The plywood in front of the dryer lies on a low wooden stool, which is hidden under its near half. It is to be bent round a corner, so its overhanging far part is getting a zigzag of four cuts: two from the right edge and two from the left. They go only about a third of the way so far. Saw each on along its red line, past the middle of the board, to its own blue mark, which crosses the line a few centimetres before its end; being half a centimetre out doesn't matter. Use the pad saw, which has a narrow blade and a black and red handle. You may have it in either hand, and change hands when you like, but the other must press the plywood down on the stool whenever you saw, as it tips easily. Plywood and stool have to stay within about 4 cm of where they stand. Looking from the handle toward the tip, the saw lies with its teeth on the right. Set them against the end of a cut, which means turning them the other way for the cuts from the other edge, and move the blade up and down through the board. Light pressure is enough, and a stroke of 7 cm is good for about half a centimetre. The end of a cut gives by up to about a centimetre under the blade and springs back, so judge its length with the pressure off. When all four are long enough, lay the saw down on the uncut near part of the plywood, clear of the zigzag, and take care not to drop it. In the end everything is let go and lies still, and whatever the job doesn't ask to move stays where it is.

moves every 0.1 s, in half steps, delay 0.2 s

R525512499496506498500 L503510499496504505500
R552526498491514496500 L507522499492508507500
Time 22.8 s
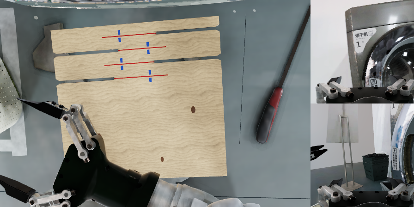C600 R439603225408500538538510592097e546635120 L398585213502470595599512501097e402608048

R568534497490518493500 L507528499489510508500e411468491
R569530495490518493500e542480445 L507532499489512510500e397460493
R571532496490518493500e545476446 L512534499488514512500
R544522496495510496500 L503522499492506507500
R544522496494510495500 L503520499494506508494
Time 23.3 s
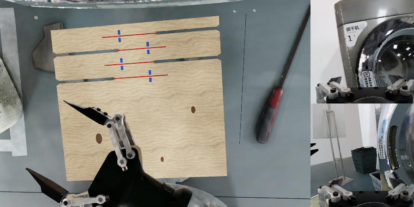C600 R452609225413506549550515585097e551633110 L400590213512478597598518492097e388603047

R557526496491514496500 L507526499491510509494e455478501
R571532496490518493500 L507534499489512510500e450474503
R545520499494512495500e533476472 L503522499492508507500
R543518498495510497495e536474475 L503522499492508507500
R556528493492512494495 L505528498489510508500
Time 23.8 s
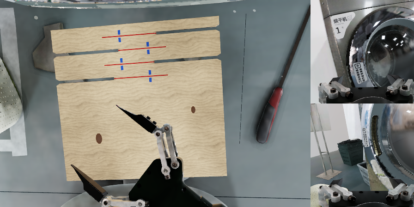C600 R465615223420514558560519578097e556628098 L402596212521486597595525483091e379598047

R570536493488518492500 L505534498489510510500
R543518498495512496500 L503520499494506508500
R543518498495510496500e527474475 L503520499492508507500
R559526497491514496500e532466469 L507528499489510508500
R571536494488516492500 L507532499489512510500
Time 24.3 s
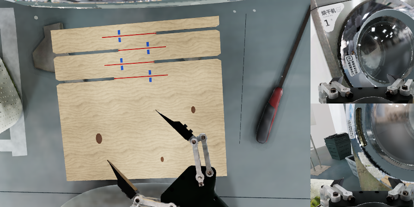C600 R477621222427520565568522570093e561623090 L404602212529494595592529473091e373595049

R544520496494510495500 L503522499492508507500
R543520498495512496500 L501520498494506508494
R557526496492516494500e523468471 L505528498491510509493
R571534496489518495500e528460469 L507534499489512510495
R544518496495508496500 L502520501492506507500
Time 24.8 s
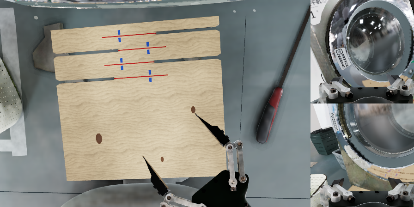C600 R490628221436528571577523560093e565617083 L406608212538504593587533463088e367593051

R544520496494510495500 L503518499492506507500
R557528496492516494500 L506524496491510509500
R569534495490518493500e518466475 L508530497490512511500
R544520496493510497500e529466490 L503522499492508507500
R544520496494510495500 L502520501492508507495
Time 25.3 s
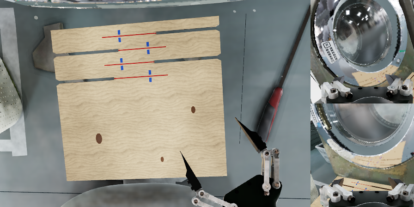C600 R502633220445535576583524550093e567611077 L408613211544514589581536454085e361590054

R559528497492514494500 L504526500491510509495
R570536493489518495500e513472482 L506530501490512511500
R546522497493512497500e525470494 L502518501495506506500
R542528496494510495495 L502518501495506506500
R553536496492514494495 L505526498489510508500
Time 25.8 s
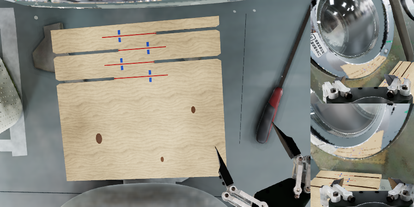C600 R516640219457543579590524536093e571604073 L410621210551525583573538444081e354588059

R565548493488518492500 L507530499488512512500
R540528495493512497500e520478500 L502516501494508508500
R536534495493512497500e524476505 L504518502495508506500
R541552493490514493500 L504526500491510509500
R546562491487518494500 L507532499489512510500
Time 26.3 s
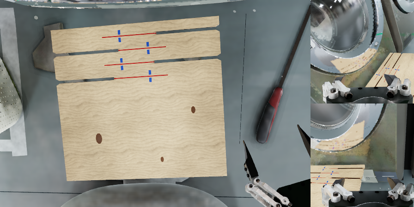C600 R528648218468550580594522524088e573601072 L411626210555534576566539435081e348586065

R528540493491512496500e513492506 L504520500493508506500
R522542495493510497500e518492513 L504520500493506506493
R523558493492512494500 L506528496489510508493
R528574491487518494500 L508530497489512510495
R514546493492512498500e505506513 L504520500494508508500
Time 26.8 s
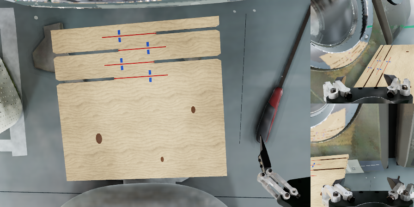C600 R536659217480557579598519511088e576600073 L413632209558544569557538427077e342583072

R507548494494510499500e508504515 L505520498494508508500
R510564494492510494500 L505528498489510508500
R511580492489514495500 L507532499489512510500
R503550493492510498500 L504520500493508506500
R497552492492508498495e493518514 L505520498493508506495
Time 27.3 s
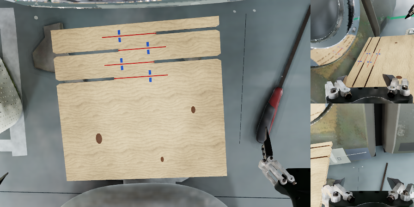C600 R540673216492564577599515498088e574604076 L414639209560554559547536420074e335580081

R498562495493510497495e491524520 L505528498491510509495
R495580491491512496500 L505532498488512512500
R494552493495508497500 L504520497492506507500
R492552494494508499500 L503520499494506508500
R495564496493512497500 L506528496489510508500
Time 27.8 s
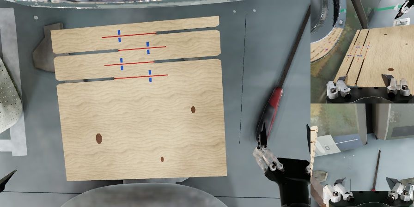C600 R540688214501568573599511488084e570611080 L416645208560562550538533413070e330575093

R493580492493514497500e469536523 L507530499489512510500
R491552491494508499500e488518516 L502522501492508507500
R493552492494506499500 L503522499493508506500
R495556496495510497500 L503524499492508507500
R494562490493510497500 L504524500492508507500
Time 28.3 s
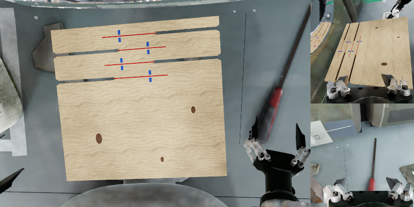C600 R539701214508572569598508480084e564618084 L418650208560570540529528408070e327572103

R490550493495508497500 L504518500495506506500
R495532497496506498500 L502510501
R495526496 L504508500496504503495
R499524497496504498500 L503510499496504503495
R497524496 L504508502496502503500
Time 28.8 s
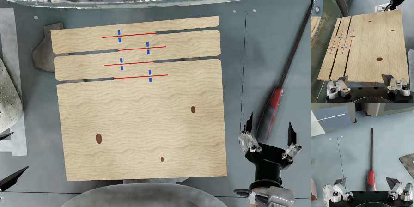C600 R538712213514574566596505473084e557623087 L418655207558575533522525406069e328578107

R496520498498504499500 L500508500
R497520496 L502506501497502501500
R496518498498502499500 L500508500
R497518496498502499500 L502506501499502502500
R499514497498504499500 L502506501
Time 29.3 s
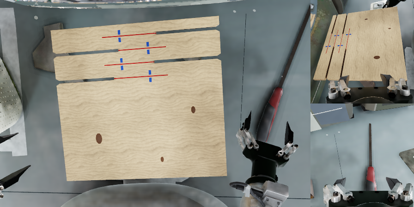C600 R538717213517575564595504470084e555625088 L419657207557577530519523405065e329581109

R499510497 L502504501
R497504501
hold
hold
hold
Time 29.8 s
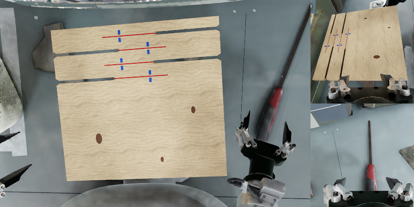C600 R538719212518575563595503469084e553627089 L419657207557577529518523404065e329582110

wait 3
R510516502503500499487 L500500500517528510500
R518534504505502498487 L500500500537556520500
R522548501504502497478 L498500499541560521500
R515548501503500499485 L499500497533550518500
R512540503503500499490 L499500497526540515500
R509524500 L500498500514520507500
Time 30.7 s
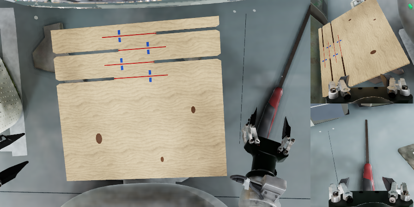C600 R541725214520573566595503468066e552628091 L419657207557577528482545413065e329580111

R502518501 L500498500518526509500
R500518504 L501498498527538513500
R501520503 L501498498525536512500
R502516501 L501498498516524508500
R499514502502500501495 L501500498516526508500
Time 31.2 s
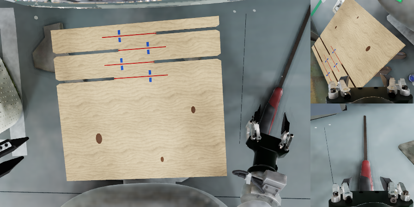C600 R542731214520572566595503468060e551629093 L419657207557578527453558433065e328578112

R498514504502500501495 L500500500521532512500
R499516502 L499500502523534513500
R501514503 L502496501522530510500
R499508502500500500460 L503498499514516504500
R498504499500500500460 L502498496504504502500
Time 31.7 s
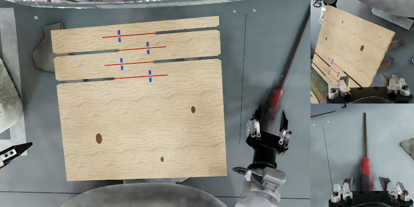C600 R543734215520572567595503468056e550630095 L419657207556578526432562460065e328578112

R498500499500500500460
R500500500500500500471
R500500500500500500471
R500500500500500500471
hold
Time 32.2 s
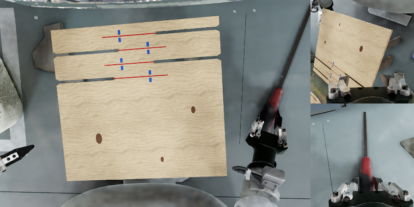C600 R543735215520572566595503468029e550630095 L420657207556578526430562465065e328578112

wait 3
R501470498496498498490
R504438497495496497490
R510408502495488491490
R517398506496482485490
R521402503496474480490
R522410501495470478490
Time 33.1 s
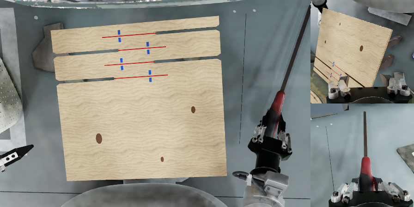C600 R543724213520575564596497473029e556626092 L420657207556578526430562465065e328577112

R525414499494468475490
R522416500494468475490
R522416500494468475490
R522416500494468475490e595420534
R522416500496468476490e598408544
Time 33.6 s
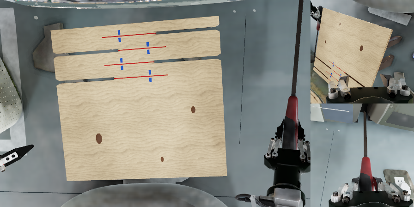C600 R548705212519575564598479496029e571616091 L420657207556578526430562465065e328577112

R522418500495466473490
R519424498494466475490
R517426501496466476490e575390557
R520426505497468474490e571380569
R519430507498466472490
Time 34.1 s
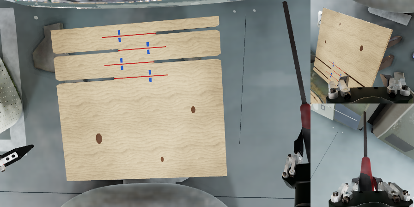C600 R554685211516575564587458526029e592594100 L420657207556578526430562465065e328577112

R516436508499466475490
R516442508499466475490
R516442514499466475490e524378571
R514444518500466476490e513376575
R516448514500464476490
